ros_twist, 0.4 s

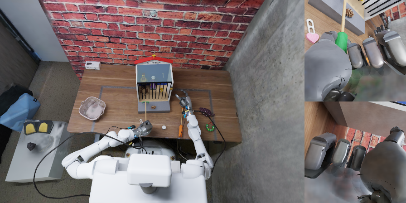R 671 -205 141, 57 81 15, -75 44 48, 94, tips -33 -105 249, -34 -216 249, -3 -137 150, 18 -140 143, 34 -152 127. L 391 52 131, 85 7 -53, 8 -100 0, 24, tips -44 150 236, -44 183 237, -19 146 142, 0 151 132, 19 159 122. Camera -95 -1 1457, 46 1 -89, 6 -100 2

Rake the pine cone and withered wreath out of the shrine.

right_twist: {linear: {x: 0.000, y: 0.000, z: 0.000}, angular: {x: 0.00, y: 0.00, z: 0.00}}
right_gripper: {position: 0.094}
right_thumb: {thumb_x: 0.000, thumb_y: 0.000, thumb_z: 0.000}
right_index: {index_x: 0.000, index_y: 0.000, index_z: 0.000}
right_middle: {middle_x: 0.000, middle_y: 0.000, middle_z: 0.000}
right_ring: {ring_x: 0.000, ring_y: 0.000, ring_z: 0.000}
right_little: {little_x: 0.000, little_y: 0.000, little_z: 0.000}
left_twist: {linear: {x: 0.012, y: 0.010, z: -0.029}, angular: {x: -0.01, y: -0.01, z: 0.04}}
left_gripper: {position: 0.000}
left_thumb: {thumb_x: 0.000, thumb_y: 0.000, thumb_z: 0.000}
left_index: {index_x: 0.000, index_y: 0.000, index_z: 0.000}
left_middle: {middle_x: 0.000, middle_y: 0.000, middle_z: 0.000}
left_ring: {ring_x: 0.000, ring_y: 0.000, ring_z: 0.000}
left_little: {little_x: 0.000, little_y: 0.000, little_z: 0.000}
